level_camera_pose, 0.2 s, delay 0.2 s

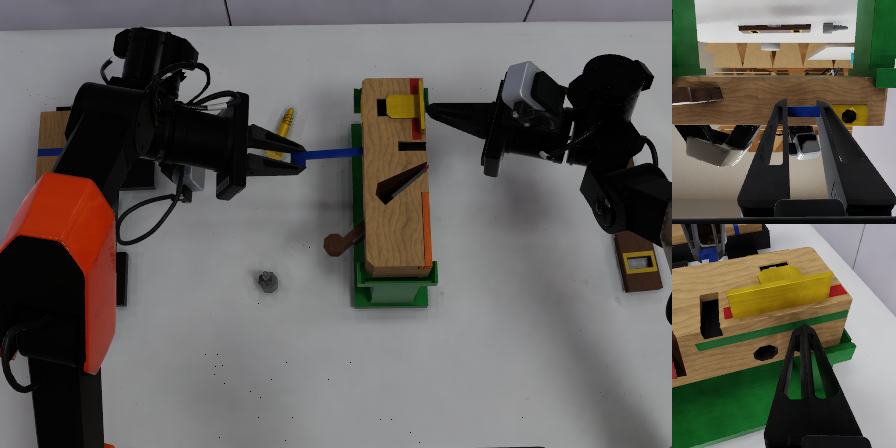R 111 769 377, -95 16 28, 28 0 96, 0. L -45 783 324, 89 46 0, -1 1 100, 18. Camera 913, 0 95 30, 100 0 0
R528692344405516528528500596000 L489696331589546500499501600018

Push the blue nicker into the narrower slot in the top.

R527693344405515527528500596000 L495695331589546500500500600000
